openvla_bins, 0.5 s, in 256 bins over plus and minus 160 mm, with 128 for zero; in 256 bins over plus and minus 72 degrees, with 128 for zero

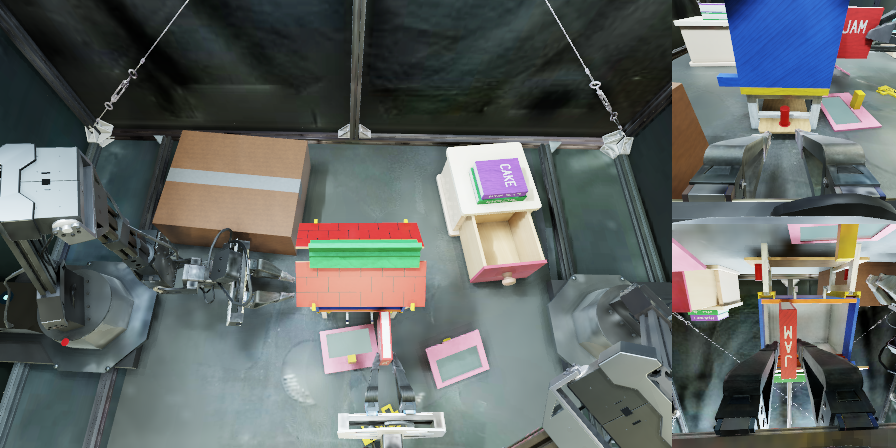R 78 214 645, 0 -78 62, -100 2 3, 15. L -89 119 770, 96 12 25, 0 90 -44, 22. Camera 792, -1 -42 -91

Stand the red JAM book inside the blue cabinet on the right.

128 121 129 128 127 128 0 128 128 128 128 128 128 98
